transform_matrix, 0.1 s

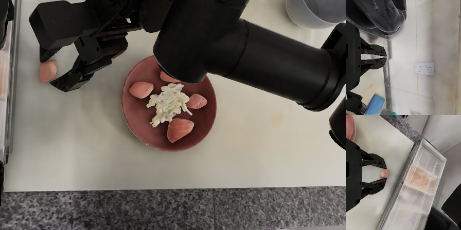R 353 148 26, -15 41 -90, 92 38 1, 37. L 487 231 188, 95 -13 -28, -14 -99 -2, 4. Camera 147 193 716, 17 -35 -92, -6 -94 34
right matrix: -0.351 0.923 -0.155 0.353 0.830 0.384 0.406 0.148 0.434 0.014 -0.901 0.026; gripper: 0.037
left matrix: 0.276 -0.139 0.951 0.487 -0.053 -0.990 -0.129 0.231 0.960 -0.015 -0.281 0.188; gripper: 0.004

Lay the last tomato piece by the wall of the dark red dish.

right matrix: -0.353 0.923 -0.155 0.353 0.829 0.385 0.405 0.148 0.433 0.014 -0.901 0.027; gripper: 0.027
